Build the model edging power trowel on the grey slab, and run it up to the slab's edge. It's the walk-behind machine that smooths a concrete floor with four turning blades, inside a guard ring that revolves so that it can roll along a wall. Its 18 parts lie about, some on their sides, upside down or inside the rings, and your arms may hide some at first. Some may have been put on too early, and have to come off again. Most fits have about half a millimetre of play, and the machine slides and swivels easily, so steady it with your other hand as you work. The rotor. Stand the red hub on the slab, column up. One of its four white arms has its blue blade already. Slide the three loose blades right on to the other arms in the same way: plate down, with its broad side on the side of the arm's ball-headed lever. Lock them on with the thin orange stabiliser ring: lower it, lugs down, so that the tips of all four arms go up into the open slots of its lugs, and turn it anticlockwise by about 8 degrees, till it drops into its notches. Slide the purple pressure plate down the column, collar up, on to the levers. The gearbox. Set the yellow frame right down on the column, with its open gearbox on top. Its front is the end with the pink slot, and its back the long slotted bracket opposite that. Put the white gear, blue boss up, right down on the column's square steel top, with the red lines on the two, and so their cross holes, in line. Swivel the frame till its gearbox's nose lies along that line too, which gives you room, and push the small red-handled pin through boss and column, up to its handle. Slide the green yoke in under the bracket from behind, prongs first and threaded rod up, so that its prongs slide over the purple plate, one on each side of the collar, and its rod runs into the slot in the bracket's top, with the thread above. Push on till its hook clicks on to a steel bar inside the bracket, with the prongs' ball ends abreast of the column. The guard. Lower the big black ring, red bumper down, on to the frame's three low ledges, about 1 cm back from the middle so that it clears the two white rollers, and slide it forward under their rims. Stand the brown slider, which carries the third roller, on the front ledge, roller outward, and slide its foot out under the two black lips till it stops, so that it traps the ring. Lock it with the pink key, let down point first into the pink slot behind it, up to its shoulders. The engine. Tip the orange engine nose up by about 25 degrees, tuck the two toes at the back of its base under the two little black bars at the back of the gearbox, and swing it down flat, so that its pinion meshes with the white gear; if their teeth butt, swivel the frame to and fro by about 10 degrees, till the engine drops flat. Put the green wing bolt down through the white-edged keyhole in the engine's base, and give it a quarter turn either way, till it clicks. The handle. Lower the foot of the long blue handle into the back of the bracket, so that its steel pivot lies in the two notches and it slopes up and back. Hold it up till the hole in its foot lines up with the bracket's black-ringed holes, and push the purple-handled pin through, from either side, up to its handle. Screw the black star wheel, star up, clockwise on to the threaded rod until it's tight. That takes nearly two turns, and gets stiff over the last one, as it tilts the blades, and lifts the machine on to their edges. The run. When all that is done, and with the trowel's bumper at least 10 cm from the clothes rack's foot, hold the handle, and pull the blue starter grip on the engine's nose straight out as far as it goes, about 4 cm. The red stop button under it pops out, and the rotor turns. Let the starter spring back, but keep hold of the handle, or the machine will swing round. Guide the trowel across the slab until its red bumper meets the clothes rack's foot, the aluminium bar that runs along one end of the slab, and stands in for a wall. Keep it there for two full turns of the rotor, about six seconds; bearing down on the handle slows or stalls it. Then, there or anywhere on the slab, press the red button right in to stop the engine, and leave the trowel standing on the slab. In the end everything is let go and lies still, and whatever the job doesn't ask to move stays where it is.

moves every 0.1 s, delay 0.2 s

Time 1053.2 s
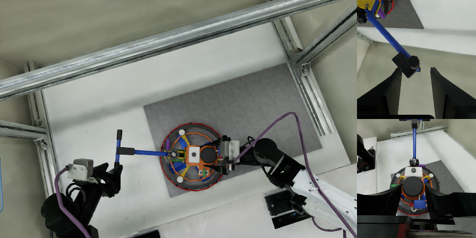C579 R521700260403526505505501600062 L451685253523547585405529510046

R502497513502506500490
R502497513502506500490
R502497509501505500490 L502503498
R501497505501503500490 L504506498499499499500
R500497502500502500490 L506511498499498499500
R500496498500500500490 L508512500499497499500
R500496499500500500514 L507510504501497500500
R500496499500500500510 L507506507
